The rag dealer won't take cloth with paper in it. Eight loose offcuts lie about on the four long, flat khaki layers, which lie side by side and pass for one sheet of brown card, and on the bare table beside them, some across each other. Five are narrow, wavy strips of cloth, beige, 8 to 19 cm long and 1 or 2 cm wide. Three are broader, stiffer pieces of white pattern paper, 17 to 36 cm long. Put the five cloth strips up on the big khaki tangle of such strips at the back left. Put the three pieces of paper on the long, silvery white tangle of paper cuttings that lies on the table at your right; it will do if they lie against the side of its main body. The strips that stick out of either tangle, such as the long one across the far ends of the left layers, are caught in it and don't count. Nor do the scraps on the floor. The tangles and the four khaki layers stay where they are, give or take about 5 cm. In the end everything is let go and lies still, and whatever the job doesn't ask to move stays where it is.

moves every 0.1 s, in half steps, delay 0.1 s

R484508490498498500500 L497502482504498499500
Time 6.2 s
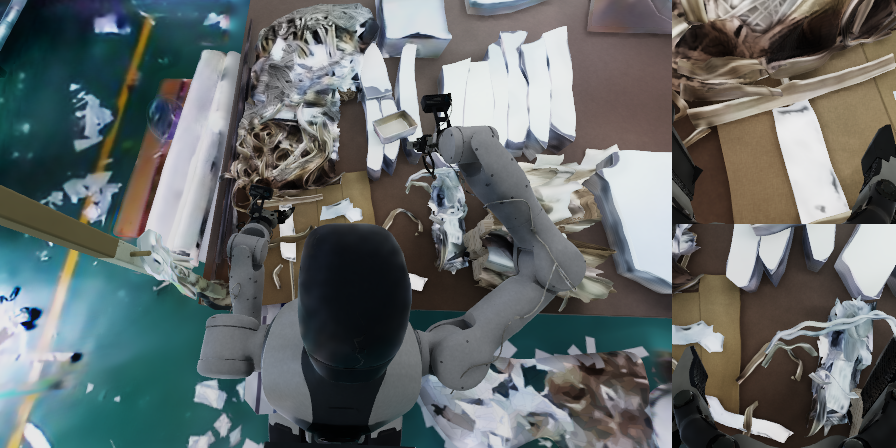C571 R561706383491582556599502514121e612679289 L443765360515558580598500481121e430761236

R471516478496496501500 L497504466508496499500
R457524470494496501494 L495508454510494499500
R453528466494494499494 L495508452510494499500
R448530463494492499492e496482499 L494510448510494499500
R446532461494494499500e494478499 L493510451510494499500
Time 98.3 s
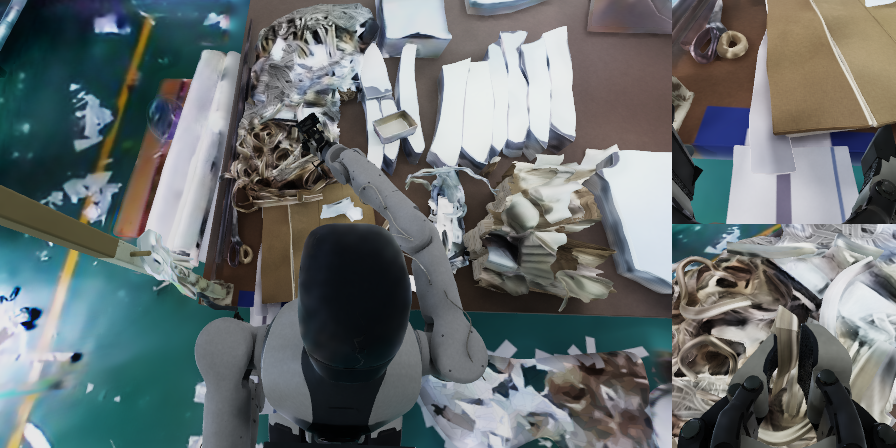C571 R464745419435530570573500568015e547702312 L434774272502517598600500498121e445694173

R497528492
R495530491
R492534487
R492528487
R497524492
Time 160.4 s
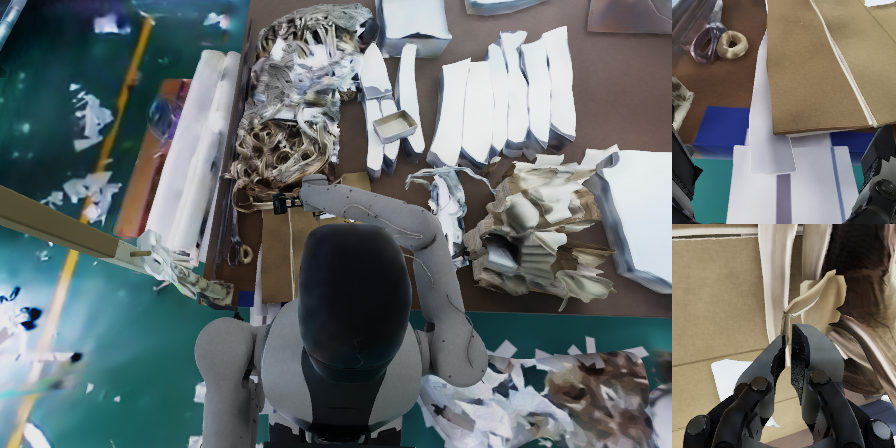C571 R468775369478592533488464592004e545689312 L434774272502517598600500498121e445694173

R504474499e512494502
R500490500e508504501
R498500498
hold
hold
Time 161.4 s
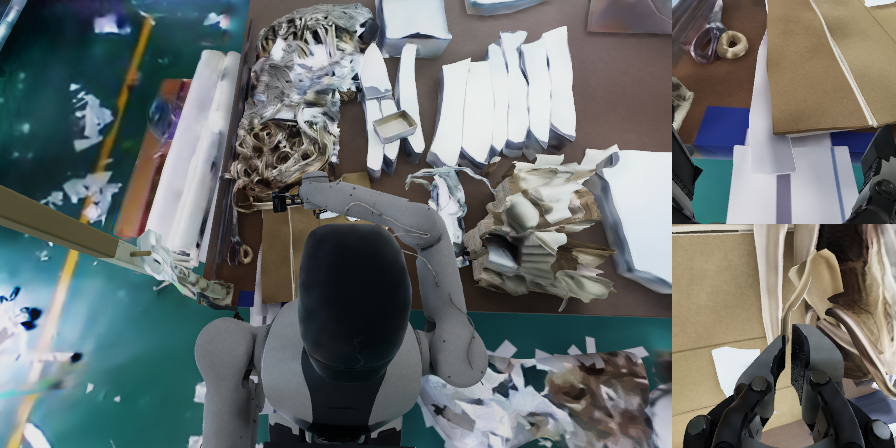C571 R468771368478592533488464592004e548687312 L434774272502517598600500498121e445694173

hold
hold
hold
hold
hold
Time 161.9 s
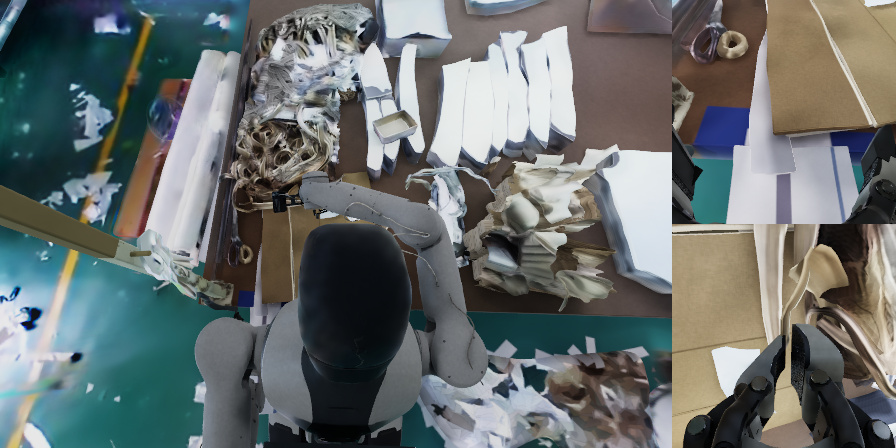C571 R468771368478592533488464592003e548687312 L434774272502517598600500498121e445694173

hold
hold
hold
hold
hold
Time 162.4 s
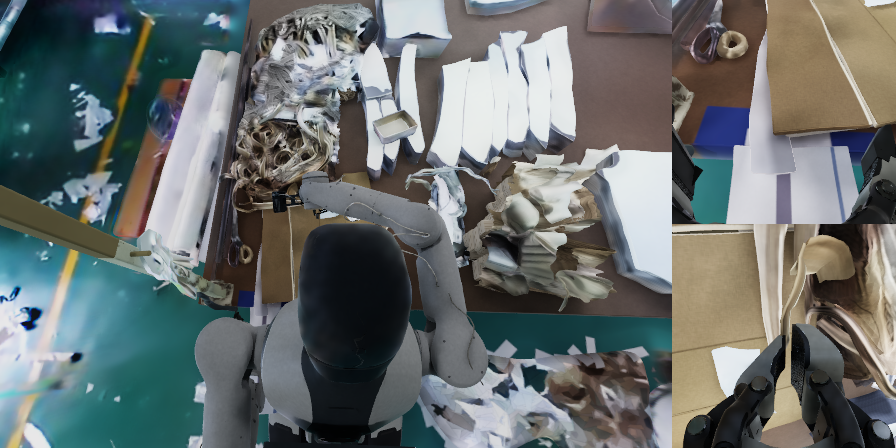C571 R468771368478592533488464592003e548687312 L434774272502517598600500498121e445694173

hold
hold
hold
hold
hold
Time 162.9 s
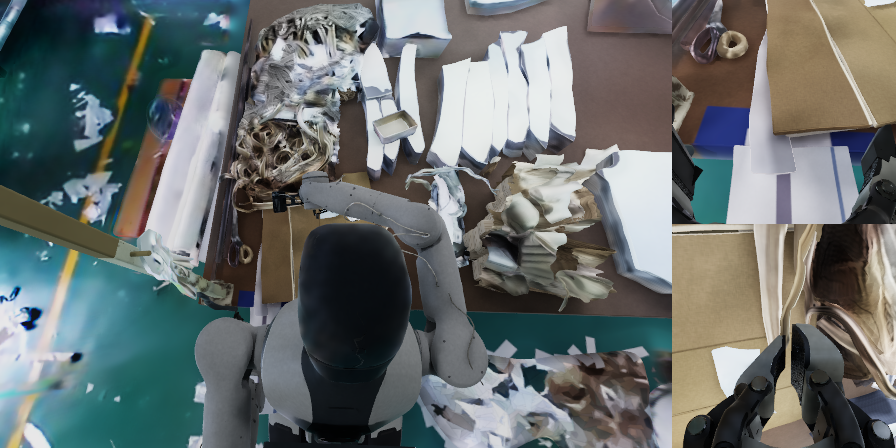C571 R468771368478592533488464592003e548687312 L434774272502517598600500498121e445694173

hold
hold
hold
hold
hold
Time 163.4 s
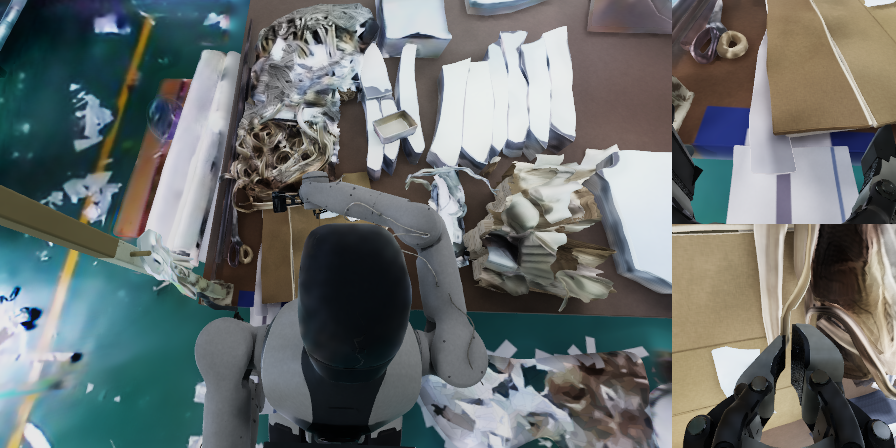C571 R468771368478592533488464592003e548687312 L434774272502517598600500498121e445694173

hold
hold
hold
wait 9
R506486489
R513472478
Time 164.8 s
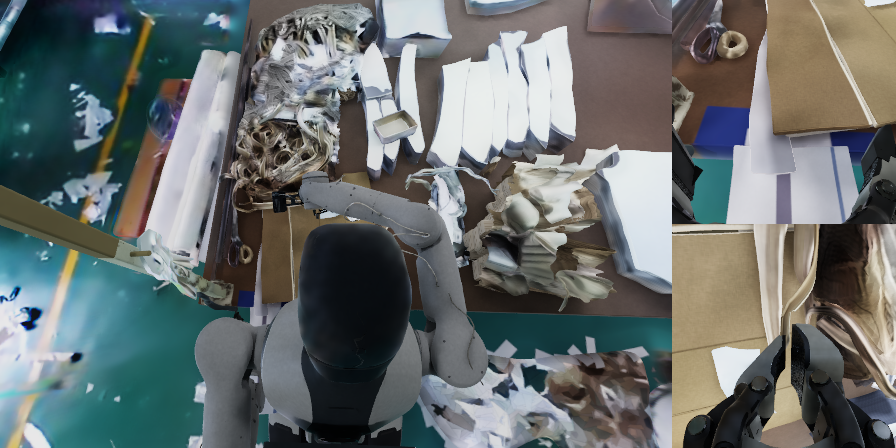C571 R468771368478592533488464592003e548687312 L434774272502517598600500498121e445694173

R517460475
R519458477
R516448484507500503498
R511442490513498504498
R505432503524498509498
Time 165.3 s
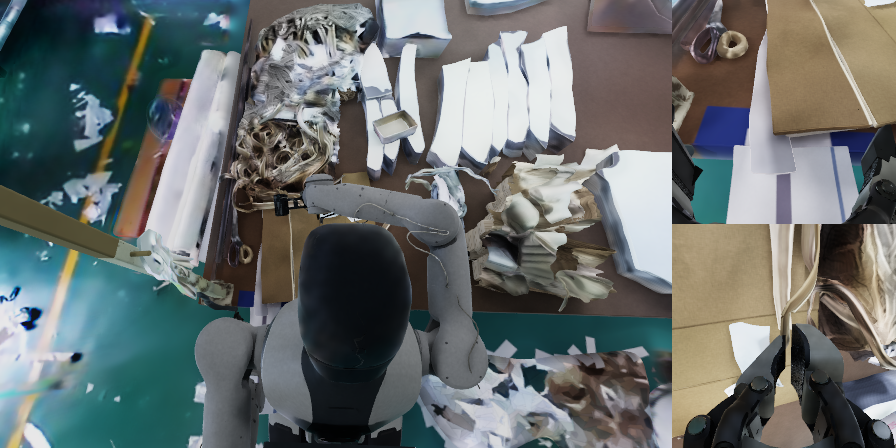C571 R471761362477591536488461591003e555679311 L434774272502517598600500498121e445694173

R498428512530498514498
R494426517533496515498
R494428517532496513498
R494432517530496512498
R492438515530496512498
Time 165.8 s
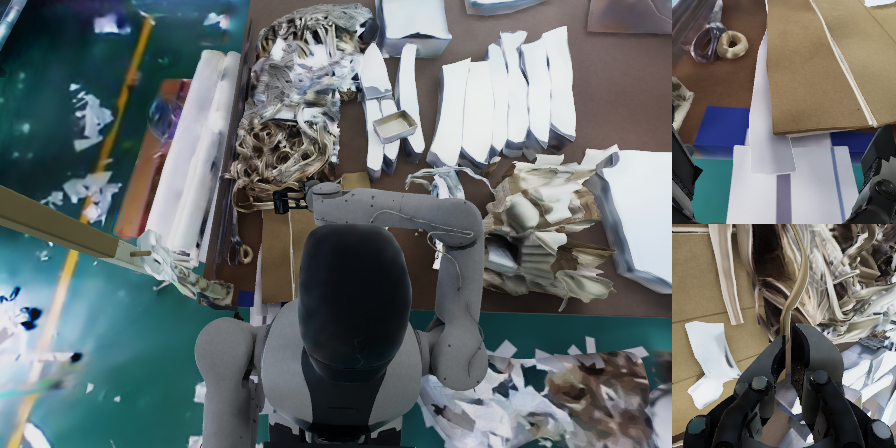C571 R470743366466575558492437577003e563671309 L434774272502517598600500498121e445694173

R497464508517498508498
R502492500
hold
hold
hold
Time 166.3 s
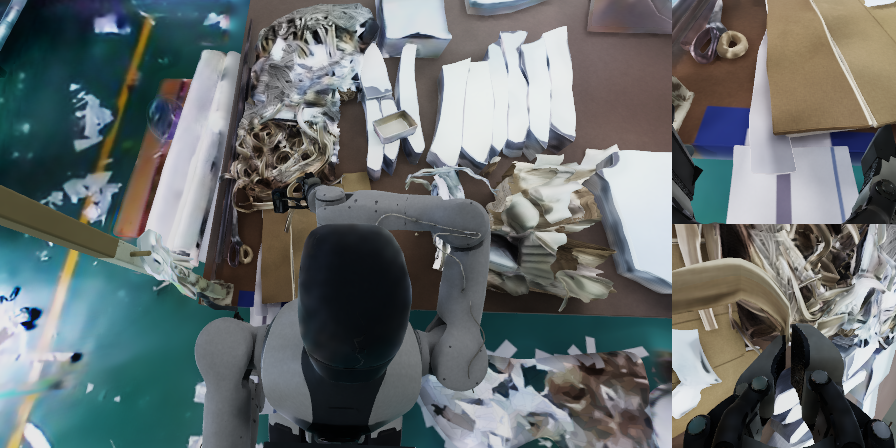C571 R469737368463567564494429570003e565669308 L434774272502517598600500498121e445694173

hold
hold
hold
hold
hold
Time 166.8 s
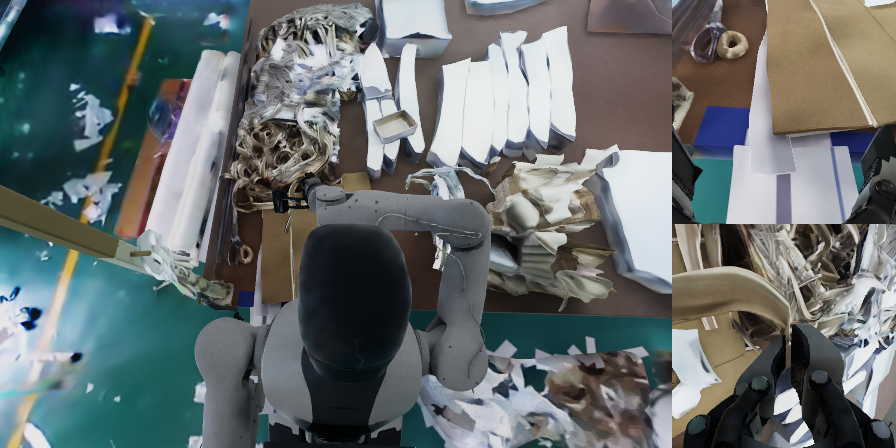C571 R469737368462567564493429570003e565669308 L434774272502517598600500498121e445694173

hold
hold
hold
hold
R498480516511504504498
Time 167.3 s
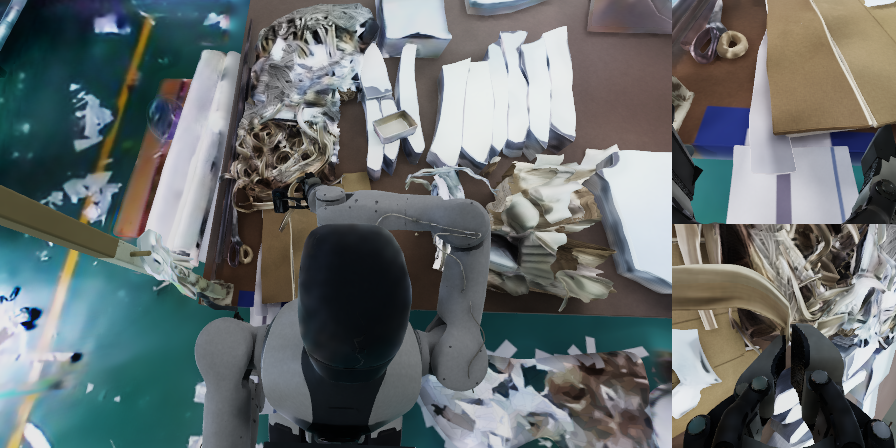C571 R469737368462567564494429570003e565668308 L434774272502517598600500498121e445694173

R499460533524508509498
R498448539530508510498
R496446539531508508498
R496446545532510510498
R495448549532510510498
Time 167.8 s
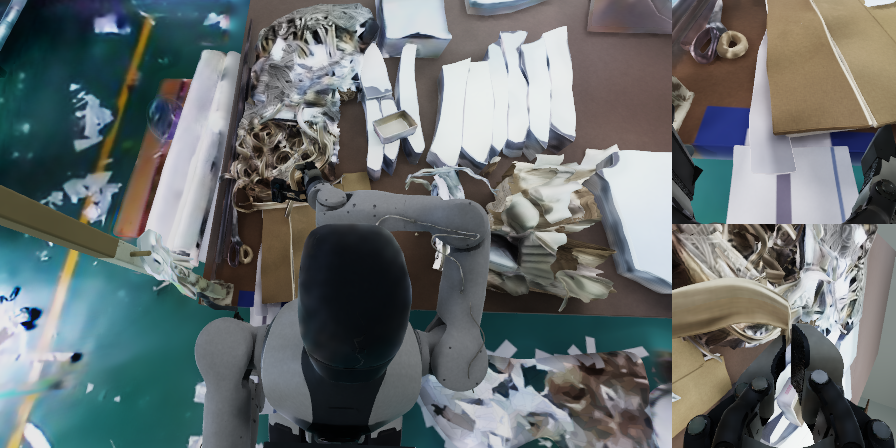C571 R469725377463547580505415552003e564667308 L434774272502517598600500498121e445694173

R496456553531510508498
R496462555529510508498
R494474557525512504498
R495482561523514503498
R491490564523514503498
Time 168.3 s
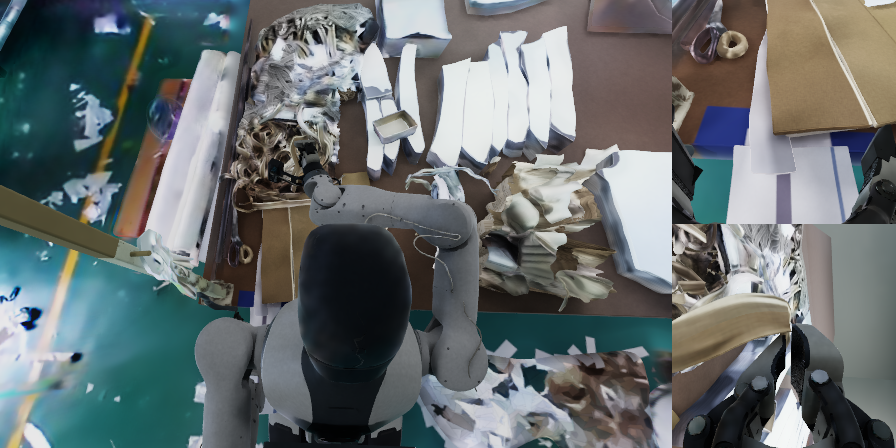C571 R469714392470521593516405527003e556669308 L434774272502517598600500498121e445694173

R491498566521514503498
R491504566520514501498
R489506564520514501498
R491508536512508500498
R490510530508506501498
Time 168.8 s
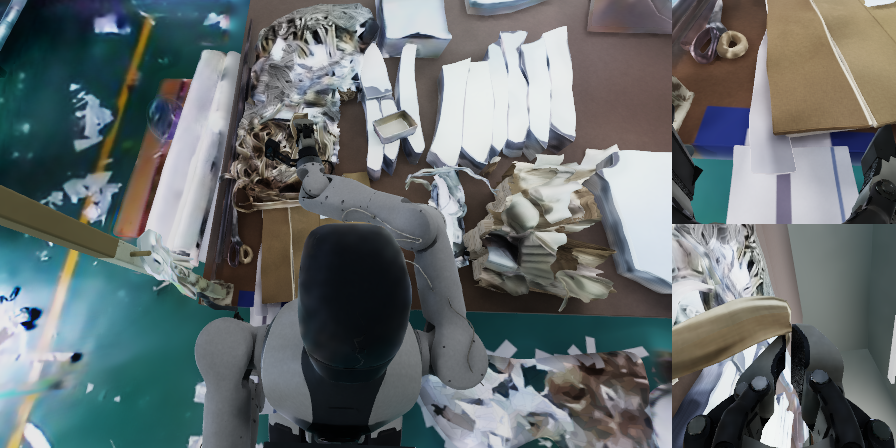C571 R468712408481503598520402507003e543680309 L434774272502517598600500498121e445694173

R491504538508506503498e472552500
R493508535508504501498e471556498
R495512523504504501498
R497510519
R492508517
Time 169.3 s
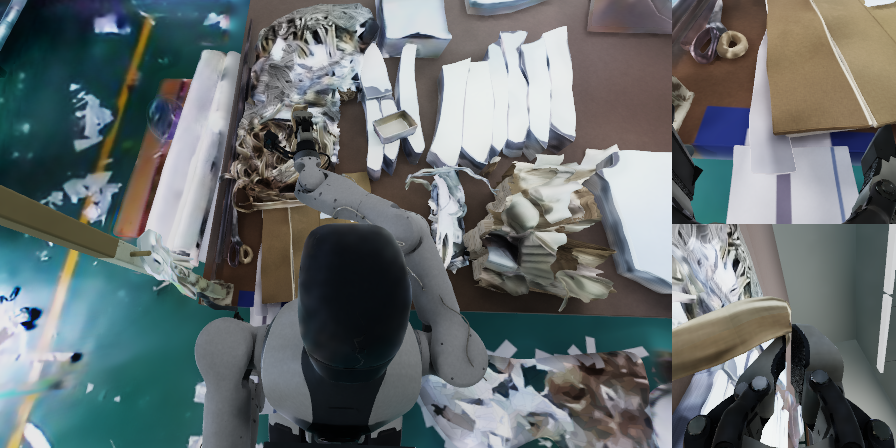C571 R468712416486496599521402499003e537689309 L434774272502517598600500498121e445694173

R494508515
R496508511
R496508511
R496508511e496524499
R496508511e496524499
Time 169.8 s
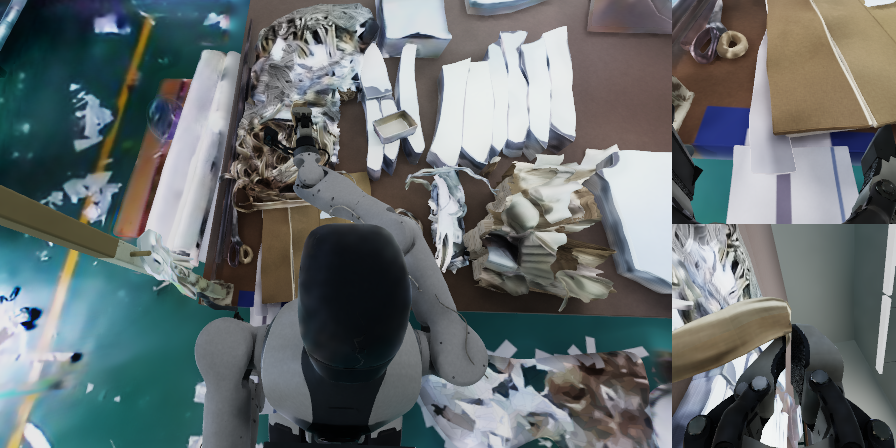C571 R467713420485495599520402498003e533693308 L434774272502517598600500498121e445694173

R499512510
R499506504
R496504499
R495502497
R495502497
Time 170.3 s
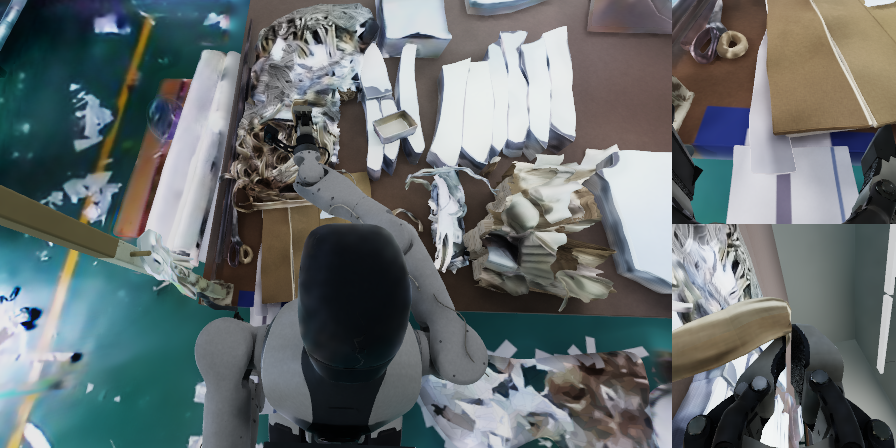C571 R467714422486496599521402499003e532697308 L434774272502517598600500498121e445694173

R496502499
hold
hold
hold
hold
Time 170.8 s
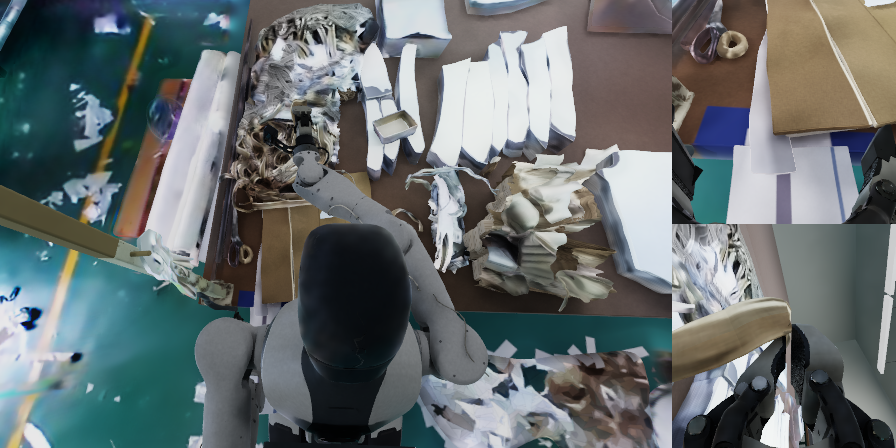C571 R467714422486496599521402499003e533697308 L434774272502517598600500498121e445694173

R519500505502496498498
R540498512505494495498
R564492521507498495498
R568492522509498495498
R559500520507496493498
R559508518507498493498
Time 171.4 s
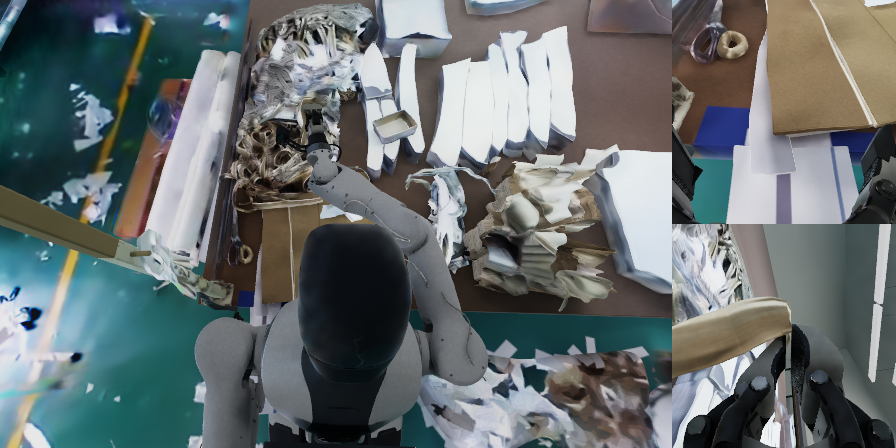C571 R476714424481492598517402495003e542695311 L434774272502517598600500498121e445694173

R536522509505498493498
R512538502501498492498
R489546496497498490498
R481542493497498490498
R468536487494496489498
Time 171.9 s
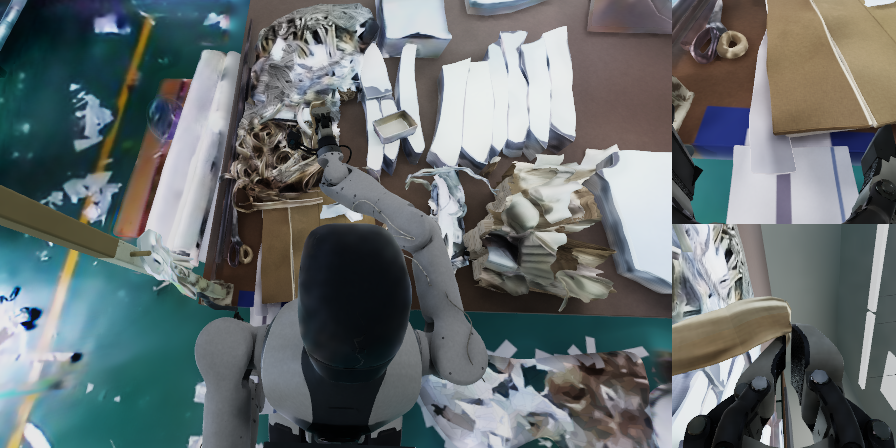C571 R480721425478492597510401494003e546697312 L434774272502517598600500498121e445694173

R461534485492496487498
R459530484492496487498
R459530484492496489498e483516494
R461534483492496489498e483520494
R465538485490496489498
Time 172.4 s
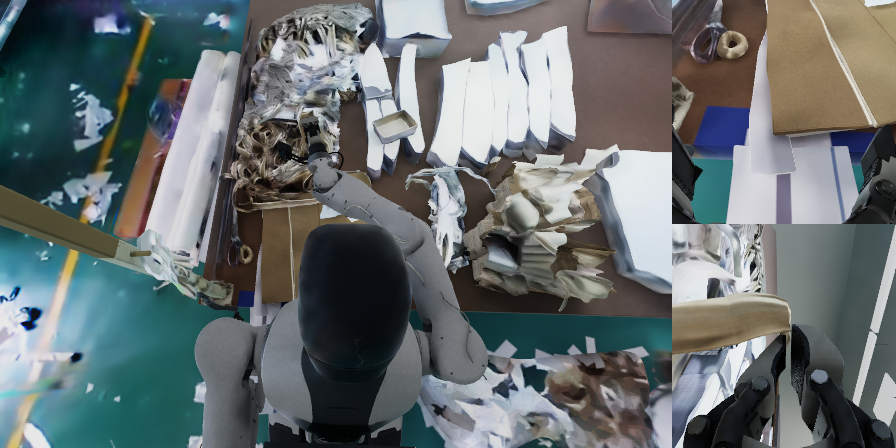C571 R471729422473501596499400501003e541699310 L434774272502517598600500498121e445694173

R465538485492496487498
R465536485494496489498
R467540485492496489498
R469542484492496487498
R482526490495498493498
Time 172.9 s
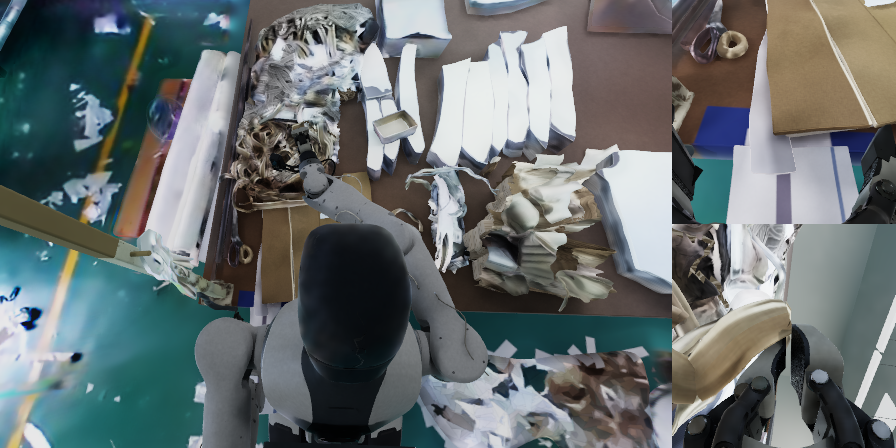C571 R462739418471511595488401508003e535703308 L434774272502517598600500498121e445694173

R485522492497496494498
R485524494495496493498
R485526492495498493498
R489516494e493520493
R491514495497500496498e497520494
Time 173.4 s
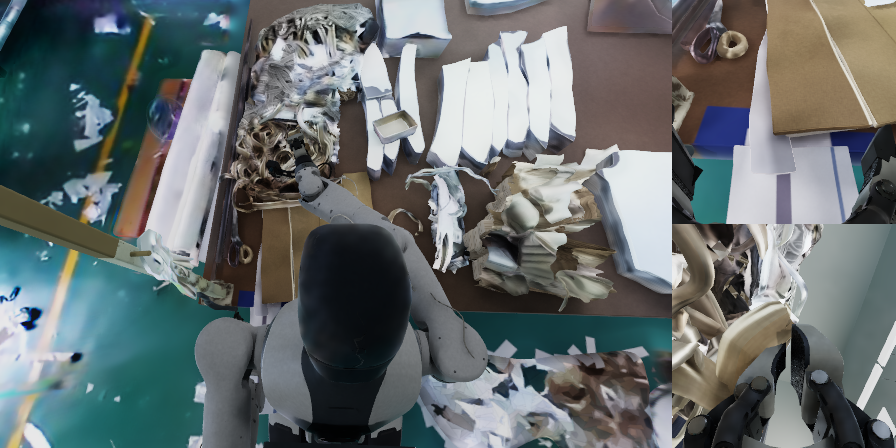C571 R458745416469517594481402511003e531706306 L434774272502517598600500498121e445694173

R498518498496500499498
R498514498498500498498
R493512497497500496498
R491510495
R493510495497498496498
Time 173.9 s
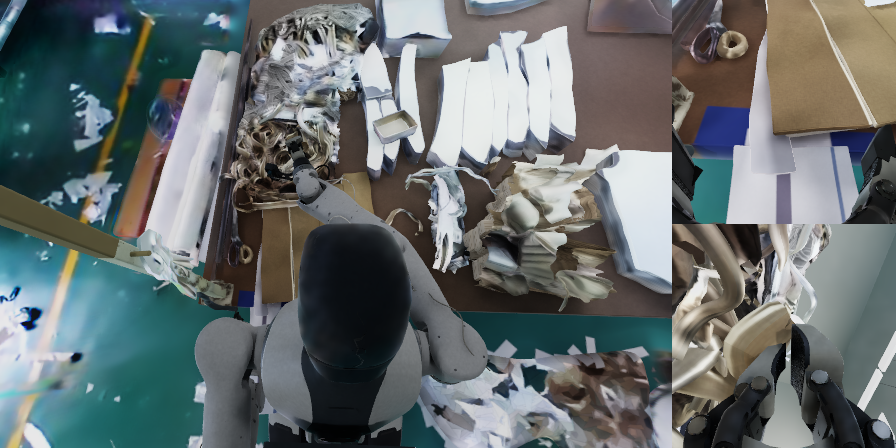C571 R456748415469520593479403513003e530709305 L434774272502517598600500498121e445694173

R493512497
R498506500
hold
hold
hold
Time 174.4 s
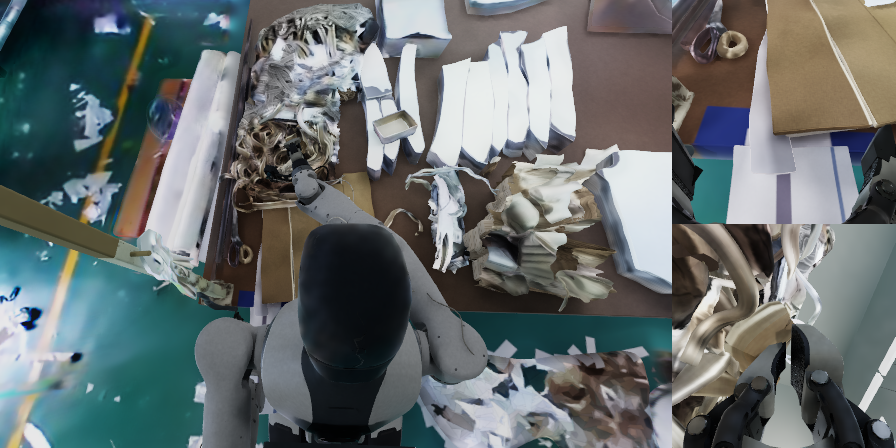C571 R455750414469521593477404514003e528710304 L434774272502517598600500498121e445694173

hold
R500502500500500500516
R500504500500500500516
R500502500500500500513
hold
R505498491
R512496484
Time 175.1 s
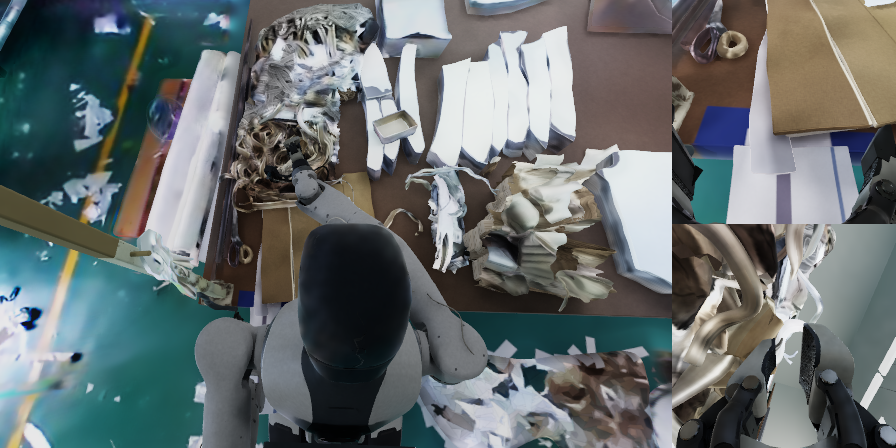C571 R455751414469521593477404514018e529710304 L434774272502517598600500498121e445694173

R516494486
R519492491
R513494490
R510494497
R510496497e519506505
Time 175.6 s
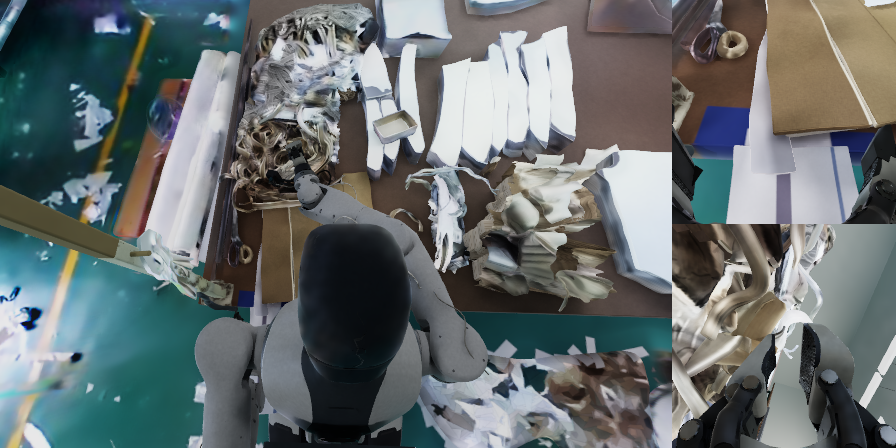C571 R457750410468521592477404514018e536706308 L434774272502517598600500498121e445694173

R511494494e523506507
R513502492
R511500492
R508496497
R507496503
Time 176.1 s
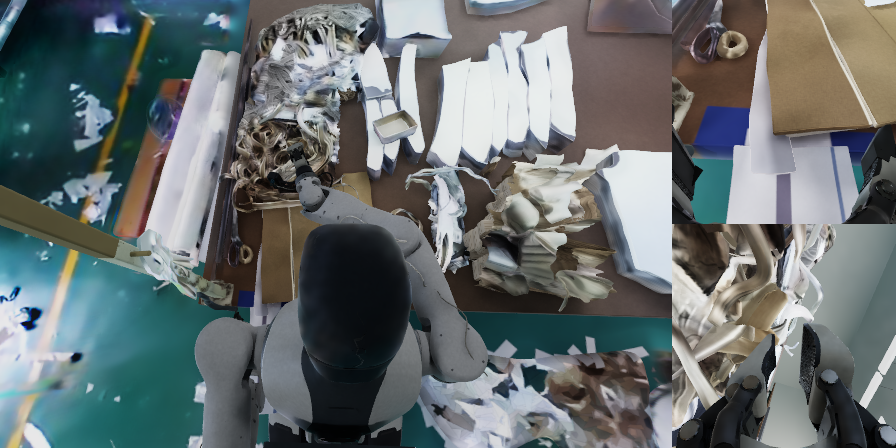C571 R459750408468521592477404514018e540706309 L434774272502517598600500498121e445694173

R505496503
R505496503
R505496503
R503496504
hold
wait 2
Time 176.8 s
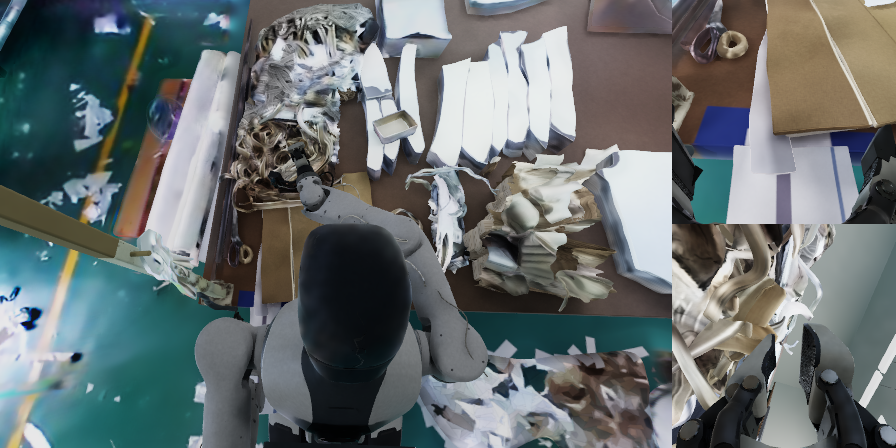C571 R460749408469521593477404514018e541705310 L434774272502517598600500498121e445694173

hold
R508492487493510507500
R519486475486518512500
R519482467480522517500
R525480466479524519500
R523486460479524519500
R524492460479524519500
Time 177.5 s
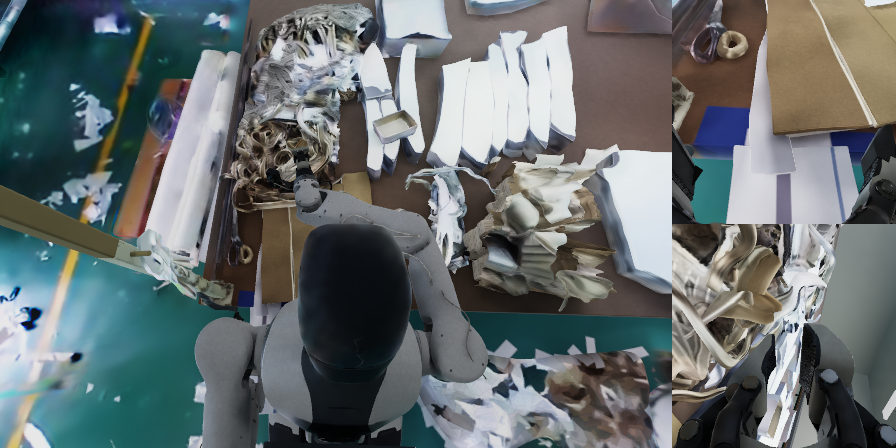C571 R464746402481530593491405529018e544702311 L434774272502517598600500498121e445694173

R524504460479524519510
R525510462479524519510
R523520462479524519515
R521528463477524520510
R523532462477526520514
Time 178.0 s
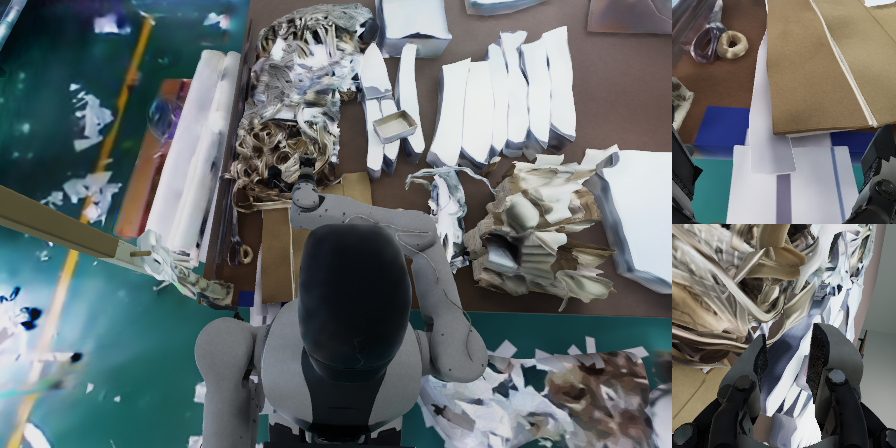C571 R471747392497547588518413547033e547702312 L434774272502517598600500498121e445694173

R523530462479526519509
R521530463477524520514
R521530463477524520510
R523528464478526517514
R523530462476524518509e508490503
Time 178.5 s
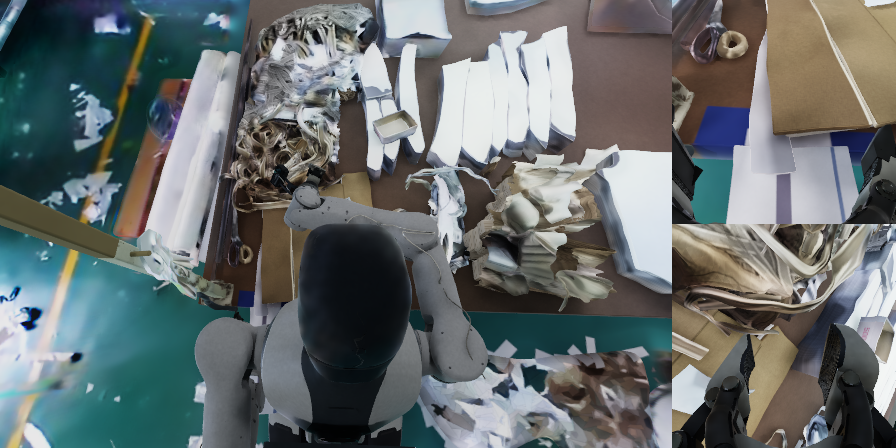C571 R476753383506562578542427554052e548705311 L434774272502517598600500498121e445694173

R521530463477524520514e513482504
R526520470482526517510
R525522466480526517514
R523528462477524520510
R523532464477524520514e523490505
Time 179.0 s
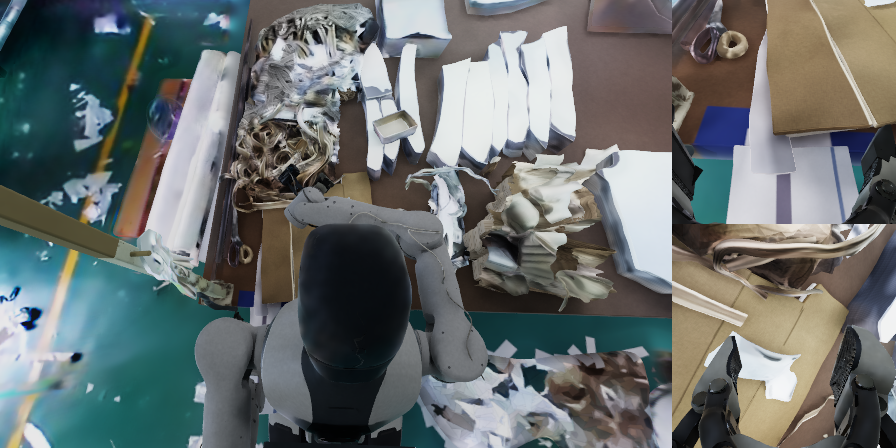C571 R482761373510578561568449553075e551705312 L434774272502517598600500498121e445694173

R523532464479526519509e523484505
R527524474482526515514
R524530472478524517510
R520540471477524520507
R518542471478526517500e524512499
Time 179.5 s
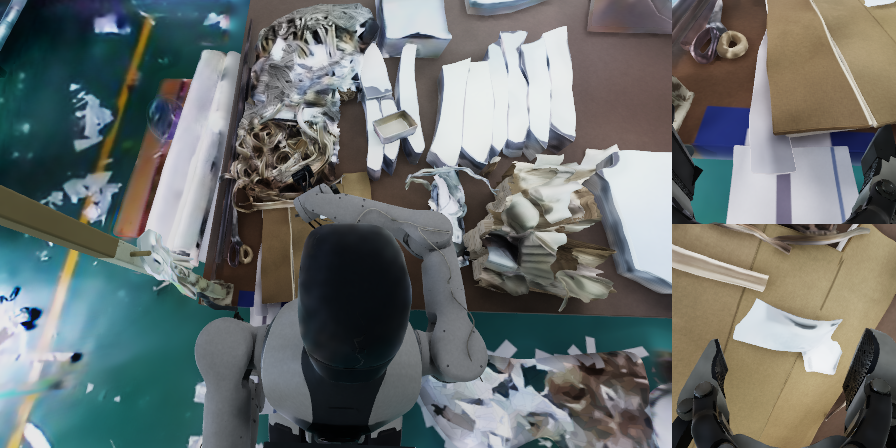C571 R488768365507590543586472543094e557705312 L434774272502517598600500498121e445694173

R512528482485516510500e514494502
R511522492491512507500
R509524493489514510500
R508530489485514510500
R507522493489510508500
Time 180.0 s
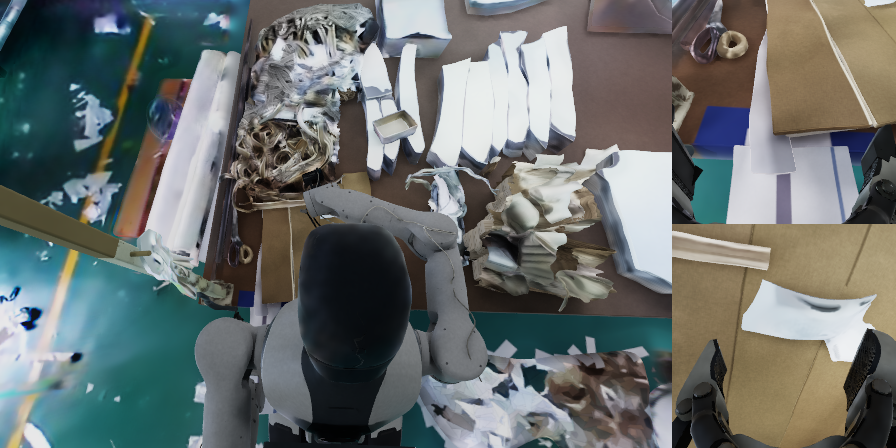C571 R489774361503595531593486533095e560708312 L434774272502517598600500498121e445694173

R505518493493510507500e508496501
R503516493493508507500e506492501
R508514501494506503500
R506514499494508503500
R503516495495508505500
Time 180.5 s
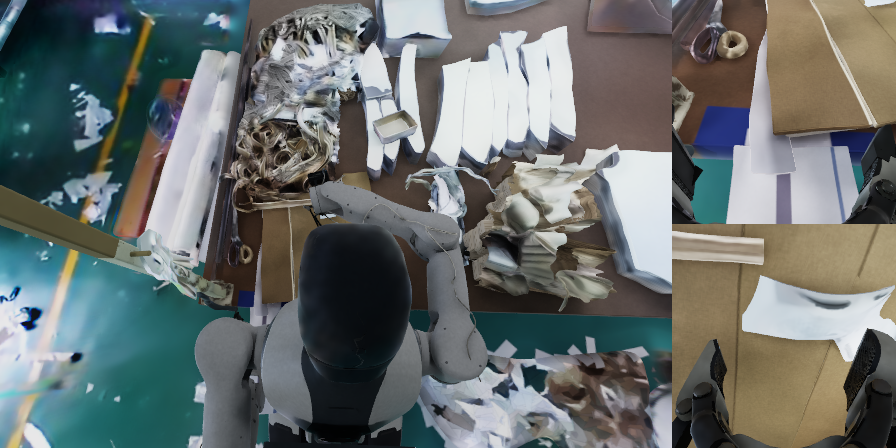C571 R490779359500597524596494526095e562709312 L434774272502517598600500498121e445694173

R503516493493508505500
R503512495494504503500
R502506498
R500504498
hold
